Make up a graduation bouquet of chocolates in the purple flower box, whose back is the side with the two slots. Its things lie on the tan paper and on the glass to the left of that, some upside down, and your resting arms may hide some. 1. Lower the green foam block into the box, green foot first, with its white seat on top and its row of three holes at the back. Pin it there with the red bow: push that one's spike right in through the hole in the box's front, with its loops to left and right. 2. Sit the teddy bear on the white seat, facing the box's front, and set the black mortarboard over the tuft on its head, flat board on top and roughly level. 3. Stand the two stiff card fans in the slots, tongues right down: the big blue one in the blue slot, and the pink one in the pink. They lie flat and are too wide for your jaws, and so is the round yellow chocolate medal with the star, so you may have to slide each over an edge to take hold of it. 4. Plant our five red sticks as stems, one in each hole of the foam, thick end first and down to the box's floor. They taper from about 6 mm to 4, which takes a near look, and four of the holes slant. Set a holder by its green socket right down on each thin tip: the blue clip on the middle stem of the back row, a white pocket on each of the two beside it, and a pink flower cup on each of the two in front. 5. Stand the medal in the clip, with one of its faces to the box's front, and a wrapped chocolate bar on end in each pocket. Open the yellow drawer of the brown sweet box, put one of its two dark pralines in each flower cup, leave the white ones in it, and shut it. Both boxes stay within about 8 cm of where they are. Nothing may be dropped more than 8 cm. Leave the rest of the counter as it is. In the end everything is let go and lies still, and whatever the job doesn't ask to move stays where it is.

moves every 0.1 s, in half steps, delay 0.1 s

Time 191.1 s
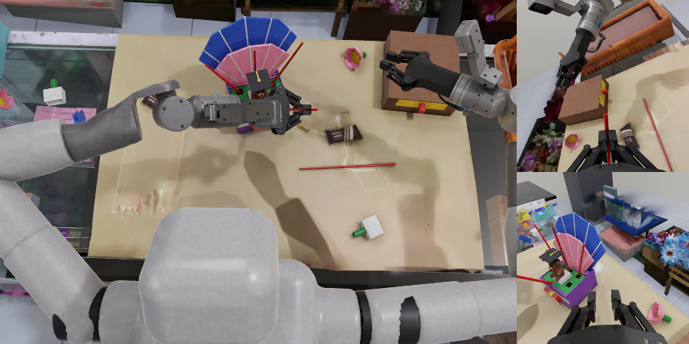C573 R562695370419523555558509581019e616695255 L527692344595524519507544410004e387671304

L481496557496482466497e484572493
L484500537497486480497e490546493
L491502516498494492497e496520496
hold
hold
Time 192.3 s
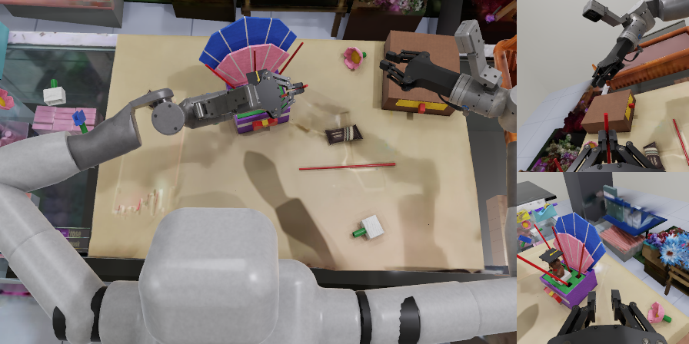C573 R562695370419523555558509581019e616695255 L524691353596508528522540411004e385683304

L500508502
L500508502
L498508504
L498508504
L500508504
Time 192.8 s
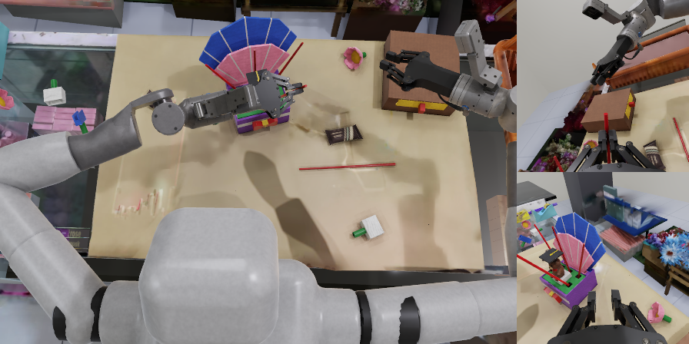C573 R562695370419523555558509581019e616695255 L523693353596508528522540411004e385684304

L500508504
L500508502
L500508502
L498508502
L498508502
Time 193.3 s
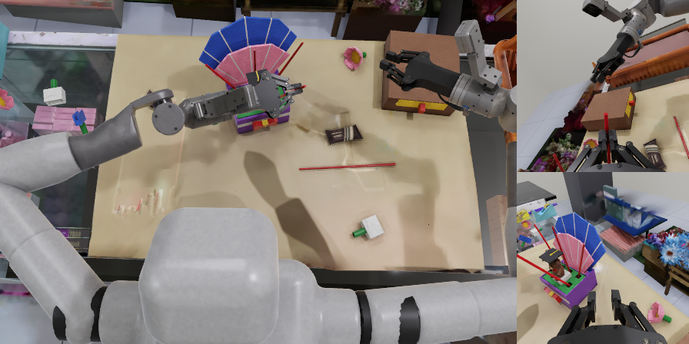C573 R562695370419523555558509581019e616695255 L523694354596508528522540411004e385684304

L498508504
L498508504
L498508504
L500510504
L498510504
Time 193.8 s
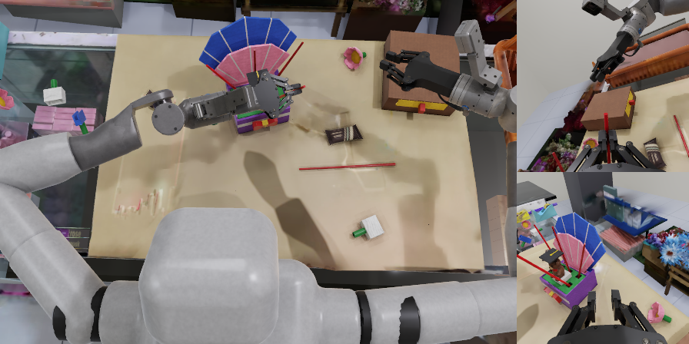C573 R562695370419523555558509581019e616695255 L523695354596508527522540411004e385685304

L498512506
L500500500500500500497
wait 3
L500502502
L500504502
L498506502
L498508504
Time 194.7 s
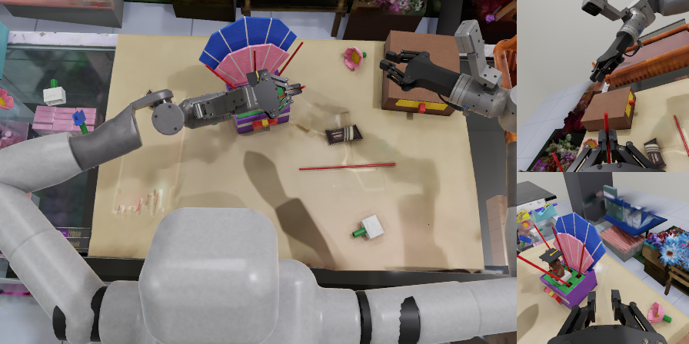C573 R562695370419523555558509581019e616695255 L523695354596507527522540411004e385685304

L498510504
L498510504
L498508504
L498508504
L500506504
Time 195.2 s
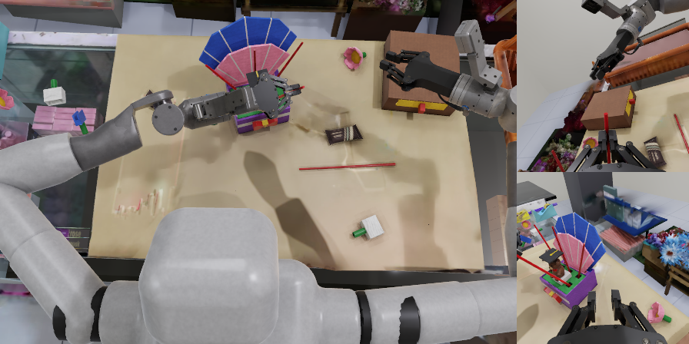C573 R562695370419523555558509581019e616695255 L523696354596507527522540411004e385685304

L500504502
hold
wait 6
L498512504
L495522510
L493530512
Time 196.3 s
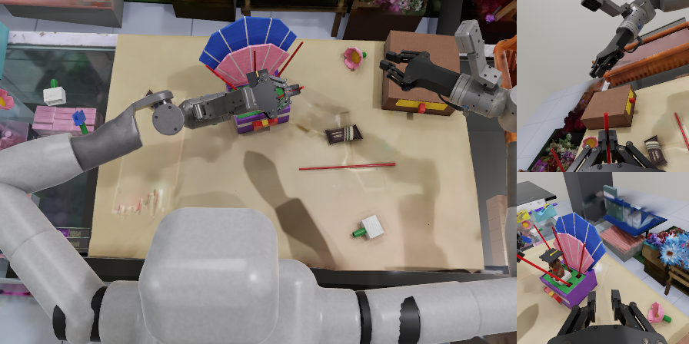C573 R562695370419523555558509581019e616695255 L522699355596507527522540411004e385686304

L493528512
L493526510
L495526512
L495528512
L495526510
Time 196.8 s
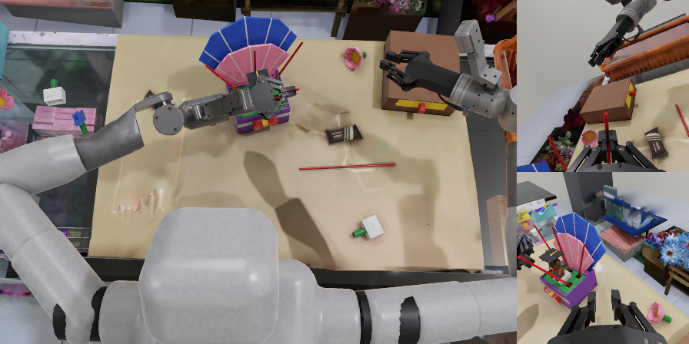C573 R562695370419523555558509581019e616695255 L521705358596507527522540411004e385688304

L493526510
L493526510
L496520508
L498514506
L498514506
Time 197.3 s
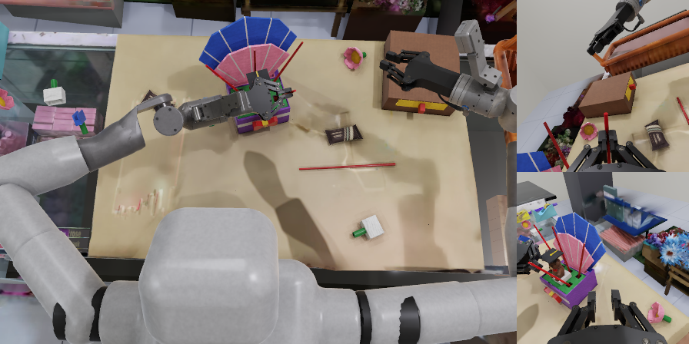C573 R562695370419523555558509581019e616695255 L520710360596507527522540411004e385690304

L494510504500500500517
L492504500500500500517
L494500500500500500514
hold
L490498495
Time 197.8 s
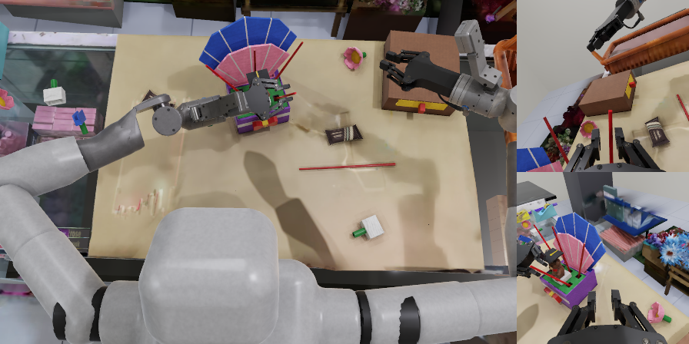C573 R562695370419523555558509581019e616695255 L519711360596507527522540411020e385691303

L478498493
L472494495
L472492497
L474488497
L476488497
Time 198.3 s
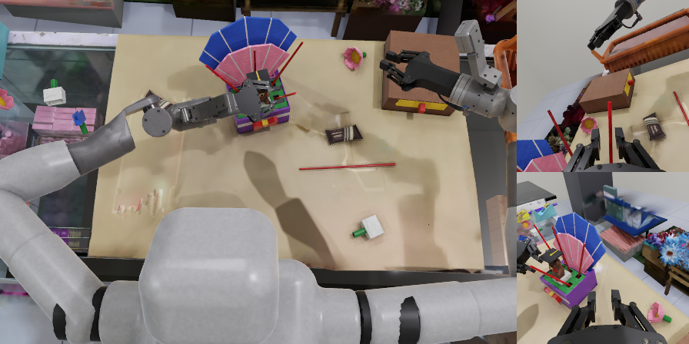C573 R562695370419523555558509581019e616695255 L512711359596508527522540411020e381690299

L480488497
L488490499
L466472502
L440452507
L453460510
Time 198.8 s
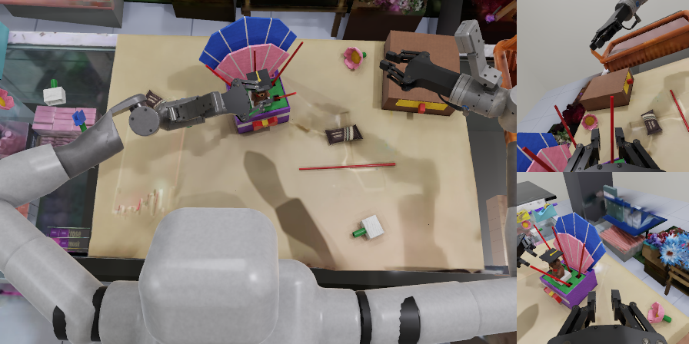C573 R562695370419523555558509581019e616695255 L505706359596508526521539411020e378688296

L486480505
L502494498
L500496498
L500496500
L500496500
L500496500
L500496500
L500496500
L500496500
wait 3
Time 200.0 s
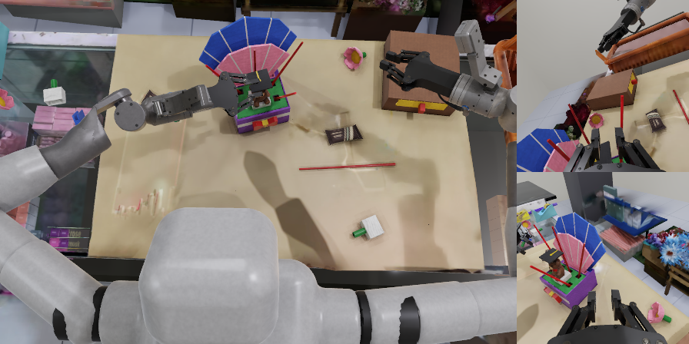C573 R562695370419523555558509581019e616695255 L503704360596507527522540411020e374686291

hold
L488498503e494500494
L455496510496498504500e481498473
L413494515493494510500e467494448
L375490517491492512500e456492424
L351482506487492511500e453490407
L340476495485492511500e457488398
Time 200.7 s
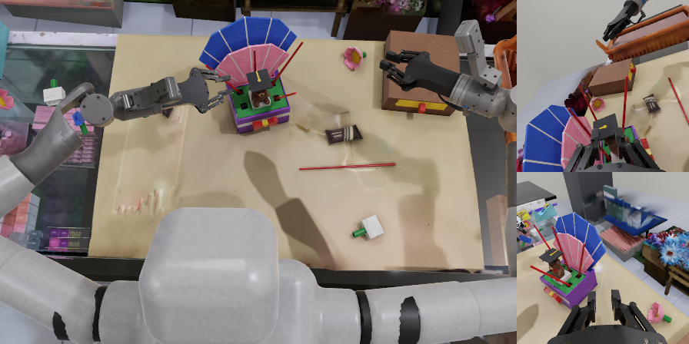C573 R562695370419523555558509581019e616695255 L480702360595516528521535409020e368685279

L345470480487492509500e466486396
L365470469490492507500e475486405
L396474468492494506500e486490423
L435482476494498502500e492494454
L470492492e497498482
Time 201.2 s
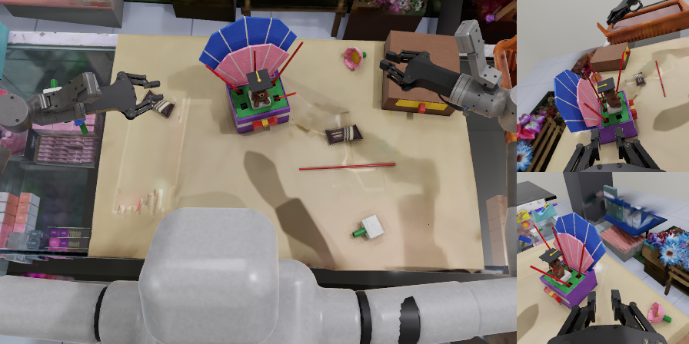C573 R562695370419523555558509581019e616695255 L451695353592524530523528407020e362682259

L492500502
hold
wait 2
R496502500498498498500e500502504
R486506497498496498500e500502508
R470510494498492496500e497502510
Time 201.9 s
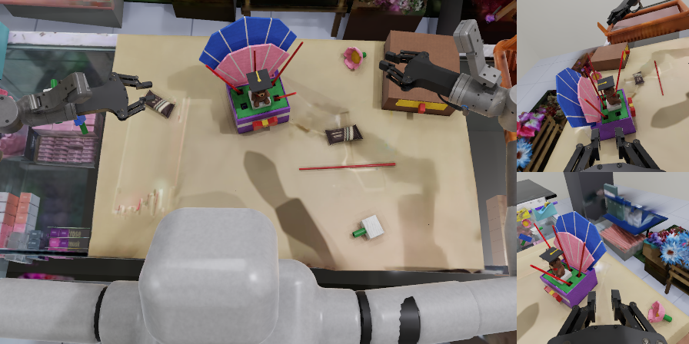C573 R561696370419524554557509582019e616695256 L450695353592524530523527407020e361682258

R454518490496490492500e497500514
R441522485495486490500e497498520
R431526480495482486500e497498526
R421528476495480484500e494496530
R414530469495478480500e494492534
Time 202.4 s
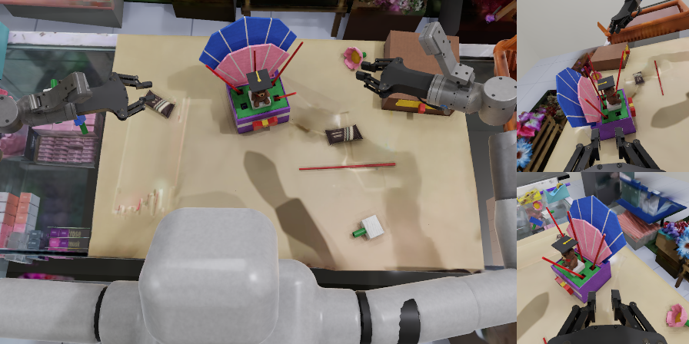C573 R547703366416535542547508588019e615695261 L450695353592524530523527407020e361682258

R412534463493476476500e494488538
R412536457495474474500e492482542
R414538453498474470500e492478542
R423542450498474466500e490472542
R433542446500472462500e490464544
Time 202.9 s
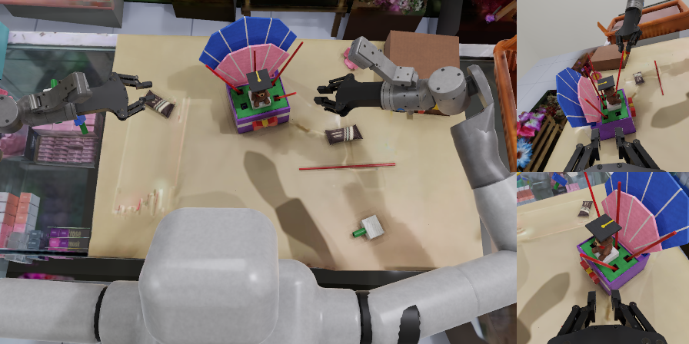C573 R526714355421558523529502596019e613690270 L450695353592524530523527407020e361682258

R449544445502474458500e490458540
R463546448502478456500e488452535
R479546451504480456500e488448533
R496544456506480454500e489444527
R514542461507484452500e487440521
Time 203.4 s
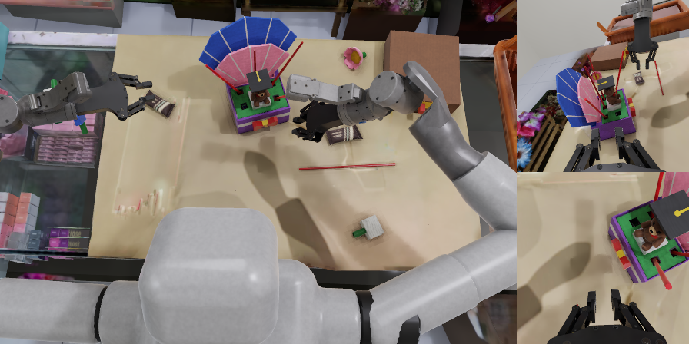C573 R519727343446583511509493599019e610679278 L450695353592524530523527407020e361682258

R528538465509488452500e487436515
R542532472510490454500e487436509
R553524479510492454500e488436503
R559518483510494456500e488438499
R563512487512496461500e488440493
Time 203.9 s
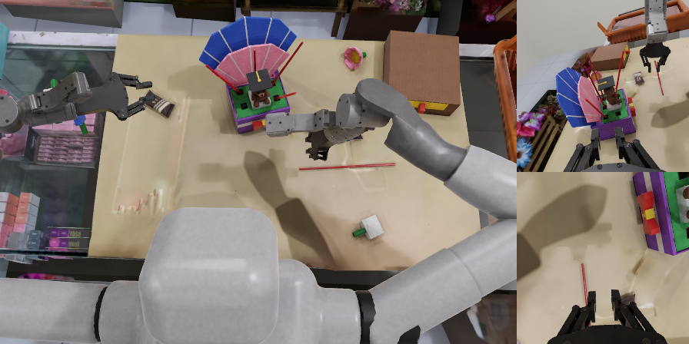C573 R530735337482597516497483599019e607664280 L450695353592524530523527407020e361682258

R567506490512500465500e491446487
R564500493512502467500e491450487
R558496495510502470500e491456487
R552494495507502476500e491464487
R544494496505502482500e495472486
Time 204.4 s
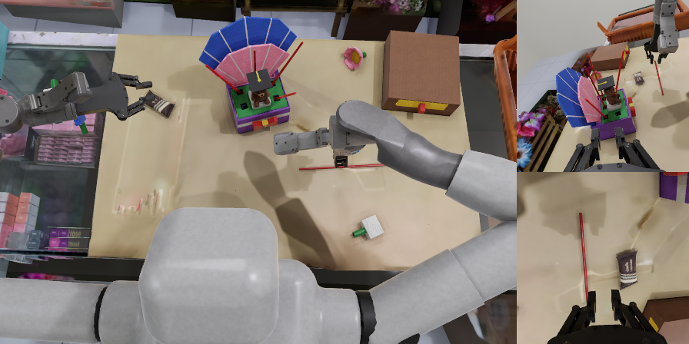C573 R545735335509597524493476597019e605653278 L450695353592524530523527407020e361682258

R532494496505502486500e495480490
R518496497502502492500e496488494
R506498496e498494498
R502500498
hold
